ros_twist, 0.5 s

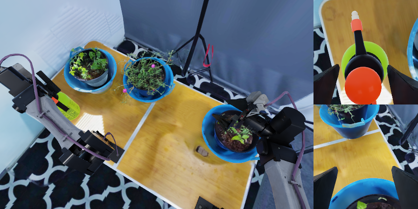R 356 -97 252, 30 94 -18, 95 -30 -2, 87. L 57 590 214, 19 73 -66, 97 -25 1, 78. Camera 31 16 806, 35 20 -92, 49 -87 0

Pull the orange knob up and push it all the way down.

right_twist: {linear: {x: 0.000, y: 0.000, z: 0.000}, angular: {x: 0.00, y: 0.00, z: 0.00}}
right_gripper: {position: 0.087}
left_twist: {linear: {x: 0.003, y: 0.015, z: 0.100}, angular: {x: 0.28, y: -0.07, z: 0.01}}
left_gripper: {position: 0.078}
